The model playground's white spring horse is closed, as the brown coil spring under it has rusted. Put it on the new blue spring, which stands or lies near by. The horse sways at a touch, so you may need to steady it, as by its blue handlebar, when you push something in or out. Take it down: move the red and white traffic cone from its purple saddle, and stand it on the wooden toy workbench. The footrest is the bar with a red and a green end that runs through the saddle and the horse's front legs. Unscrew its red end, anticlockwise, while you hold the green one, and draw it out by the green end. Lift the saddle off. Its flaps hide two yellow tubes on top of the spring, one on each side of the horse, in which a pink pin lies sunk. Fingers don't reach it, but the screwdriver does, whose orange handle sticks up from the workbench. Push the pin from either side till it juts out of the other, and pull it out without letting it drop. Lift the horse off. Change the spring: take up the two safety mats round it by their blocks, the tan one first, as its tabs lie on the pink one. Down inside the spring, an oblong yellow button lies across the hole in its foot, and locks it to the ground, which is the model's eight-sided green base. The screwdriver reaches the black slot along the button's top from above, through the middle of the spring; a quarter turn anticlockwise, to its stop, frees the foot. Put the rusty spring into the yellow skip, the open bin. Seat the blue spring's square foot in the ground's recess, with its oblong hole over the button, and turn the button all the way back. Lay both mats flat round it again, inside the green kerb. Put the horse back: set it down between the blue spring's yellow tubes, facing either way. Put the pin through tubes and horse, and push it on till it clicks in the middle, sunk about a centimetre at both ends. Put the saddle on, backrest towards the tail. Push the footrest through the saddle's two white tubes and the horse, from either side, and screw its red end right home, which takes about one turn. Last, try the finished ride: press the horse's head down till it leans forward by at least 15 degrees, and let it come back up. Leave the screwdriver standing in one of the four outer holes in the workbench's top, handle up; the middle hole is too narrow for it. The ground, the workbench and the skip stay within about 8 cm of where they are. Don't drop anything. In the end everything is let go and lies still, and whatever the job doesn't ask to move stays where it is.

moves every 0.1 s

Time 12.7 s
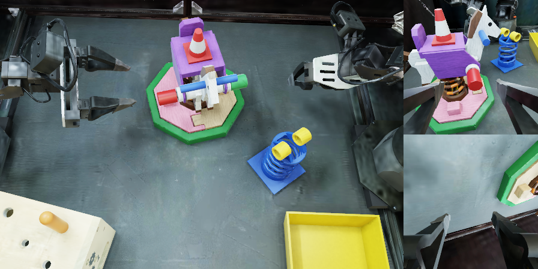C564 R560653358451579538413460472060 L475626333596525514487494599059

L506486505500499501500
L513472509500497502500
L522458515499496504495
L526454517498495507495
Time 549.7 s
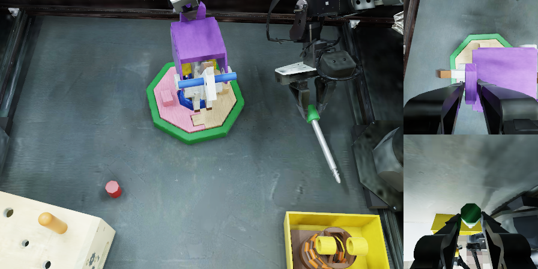C564 R566657335523574437595497531026 L501614363533594506477503597012

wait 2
L501503500
L501506500500500501490
L500508500
L499508501
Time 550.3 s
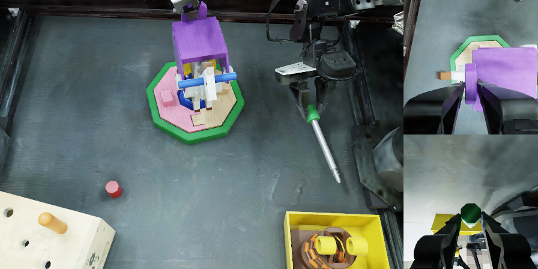C564 R566657335523574437595497531026 L501614363534594506477502597012

L499509500
L498511500
L498513501
L498514500
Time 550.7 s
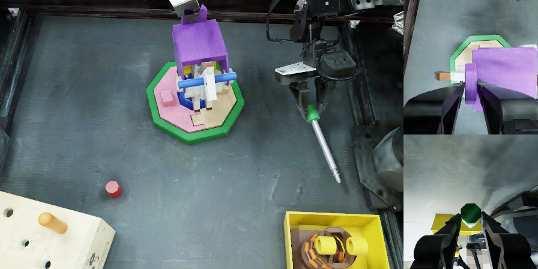C564 R566657335523574437595497531026 L502616363534594506477502597012

L498514500
L498512500
L498510500
L498512500
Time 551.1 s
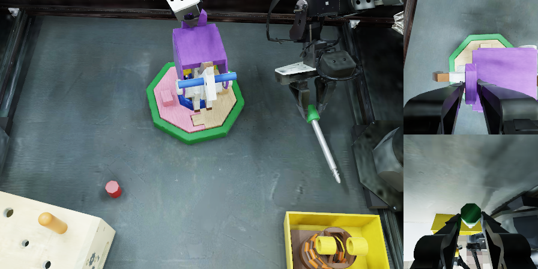C564 R566657335523574437595497531026 L502618363534594506477502597012

L498510500
L498509500
L498511500
L498510500
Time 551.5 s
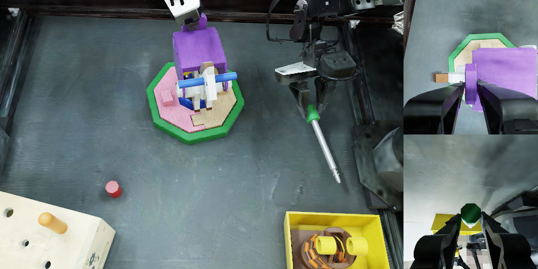C564 R566657335523574437595497531026 L502620364534594506477502597012

L498511500
L498511500
L498510500
L498508500
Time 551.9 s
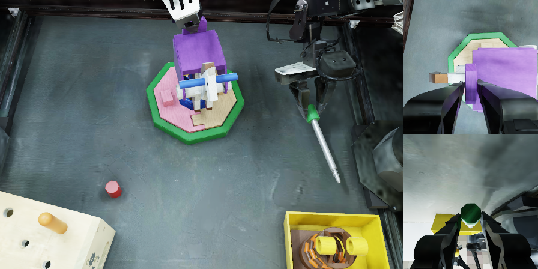C564 R566657335523574437595497531026 L502622364534594506477502597012

L497506499
L497506500
L497504499
L497504500
L497504500
L497503501
L497504500
L497504500
L497504500
L497504500
L497504499
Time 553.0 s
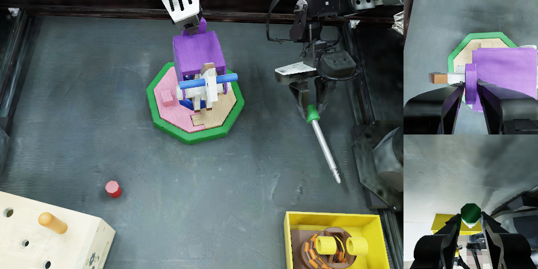C564 R566657335523574437595497531026 L502623364534594506477502597012

L498503500
L498504500
L498503500
R499498503499507500490 L498503500499500501524
R499496505499514501490 L498503500499500501524
R500493507499520501490 L493490501499499501519
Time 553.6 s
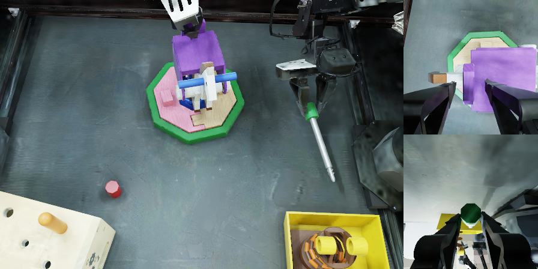C564 R566656337516574435598498521026 L501623363533594505477502597033

R501492507499522501490 L488477502
R501492506499522501490 L488463497501499498500
R501492505499523501490 L490455493502499494500
R501494502499516500490 L494467495502499495500
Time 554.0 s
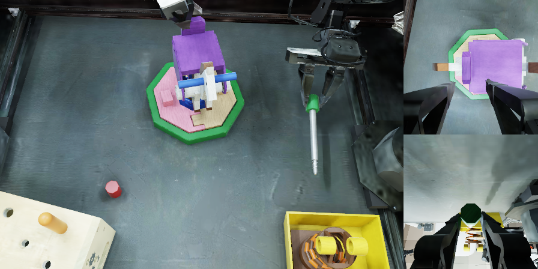C564 R565653340497574433600499495026 L497613361535594506477502597034

R501495502499514500490 L496474486503499491500
R500495502499515500490 L496479474504500487500
R500496502499514501490 L497481473504501487500
R501495504499517501490 L497490468504501485500
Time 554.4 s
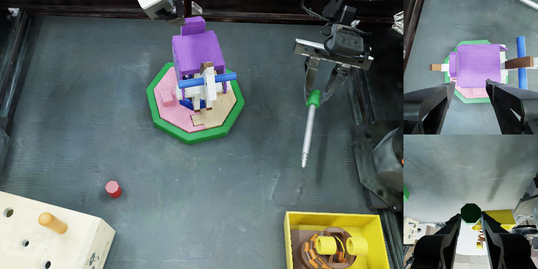C564 R565651342486574434598500478026 L496605354548587509478502598034

R501494504499520501490 L496500466505500483500
R501495503499515500490 L498502474504500487500
R500496503499515501490 L497506472504501487500
R499495503498517501490 L495512470505500485500
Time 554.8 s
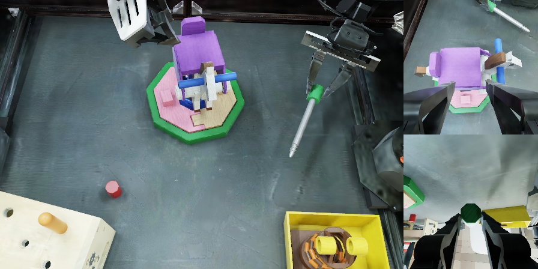C564 R565649344474574438593500462026 L494605344561578512479501598034

R500496502499514501490 L497511477504500488500
R500496504499516500490 L498516474504501488500
R499495503499518500490 L497523475504500488500
R499496502499514500490 L498520480504501491500
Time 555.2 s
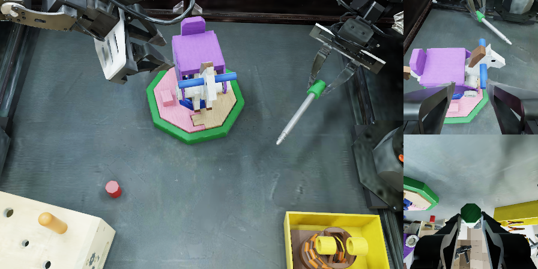C564 R565647346461574445582501443026 L492608334575564516478501598034

R499495504499516501490 L500520481504503493500
R498495504499519500490 L499522487503501494500
R498497503499515500490 L500519492502500496500
R498497504500516501490 L501513494
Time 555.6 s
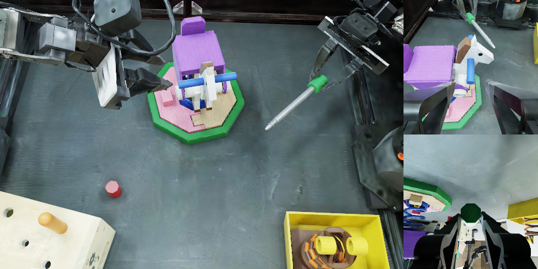C564 R564645348451574454570501429026 L491613329580557517479500598034

R497496504499519501490 L501509499
R497494507499523501490 L501508500
R496494507498523501490 L501507500
R495495506498522502490 L501507500
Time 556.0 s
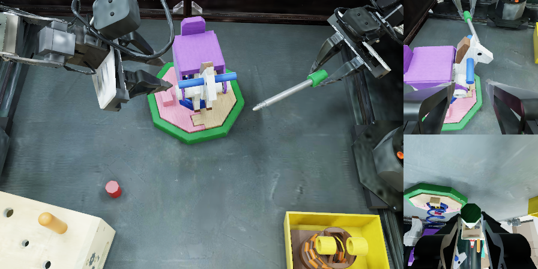C564 R564643351442574466552502415026 L491613329581557517480499598034

R494496505498520503490 L501507500
R495498504498514502490 L501508500
R493500502498510501490 L501507500
R492501500498508501490 L501507500
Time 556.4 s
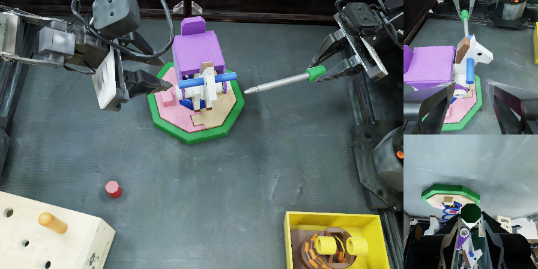C564 R562641353435573477535502406026 L491613329581557517480499598034

R490502499498507501490 L501507500
R490502497498505501490 L501508500
R493502497498503501490 L501508500
R496502497 L501507500
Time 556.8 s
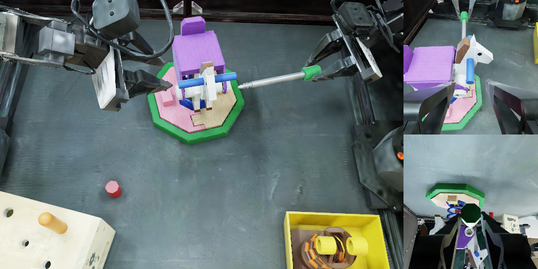C564 R560641353433572482529502404026 L491613329581557517480499598034

R498503498 L501507500
R498503497 L501507500
R498503497 L501507500
R498503497 L501508500
R498503498 L501508500
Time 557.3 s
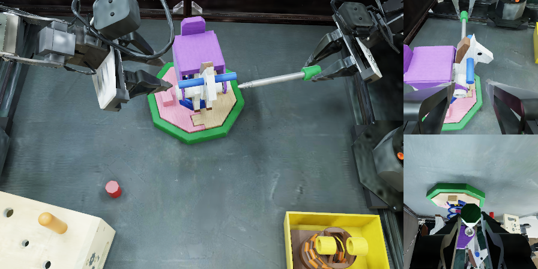C564 R559640353433572482528502404026 L491613329581557517479499598034

R498503497 L501507500
R499503498 L501507500
R499503498 L501505500
R499502498 L501505500
R499502499 L501505500
R499502499 L501505500
R499502499 L501505500
R499502499 L501505500
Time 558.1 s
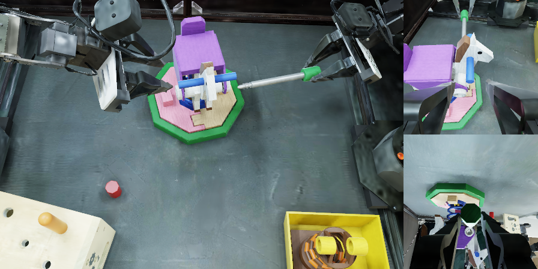C564 R559641353433572482528502404026 L491614329580557517479499598034

R499502499 L501504500
R499502499 L500503500
R499502499
R499502499
R499502499
R499502499
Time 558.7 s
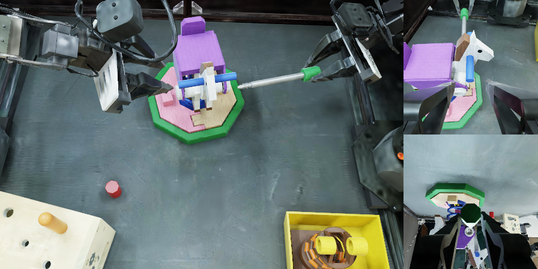C564 R559641353433572482528502404026 L491615329580558517479499598034

R499502499
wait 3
L505507505499500500500
L509515510498500499500
L516512512498499497500
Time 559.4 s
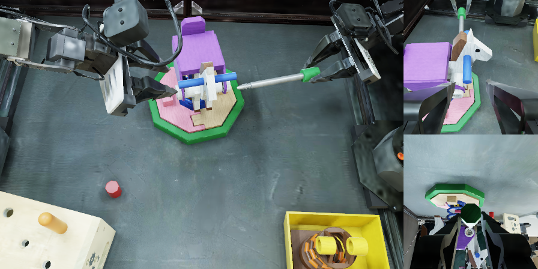C564 R559641353433572481528501404026 L494618329580558515481501598034

L519505514499498496500
L515500510499499497500
L515497509
L514499510
